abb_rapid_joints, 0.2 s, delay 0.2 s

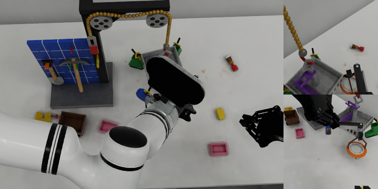R joints 21 57 23 105 -40 -2 -89, 309 -187 137, 47 53 -71, 78 -62 6, 6. L joints -63 -102 -22 -101 -13 64 106, 363 -47 162, 55 -37 -75, -64 -76 -9, 10. Camera 102 53 794, 39 -2 -92, -6 -100 0
T_ROB_R: MoveAbsJ [20.6,57.3,22.9,104.9,-40.0,-1.7,-88.7], vmax, fine, tool0;
T_ROB_R: g_MoveTo 6.2;
T_ROB_L: MoveAbsJ [-62.5,-102.5,-22.2,-100.8,-13.4,64.3,106.0], vmax, fine, tool0;
T_ROB_L: g_MoveTo 10.3;

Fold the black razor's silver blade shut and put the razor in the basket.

T_ROB_R: MoveAbsJ [-6.5,69.7,55.5,89.6,-40.8,28.5,-104.6], vmax, fine, tool0;
T_ROB_R: g_MoveTo 30.0;
T_ROB_L: MoveAbsJ [-64.3,-113.8,-29.0,-93.2,-13.9,80.1,94.5], vmax, fine, tool0;
T_ROB_L: g_MoveTo 0.0;
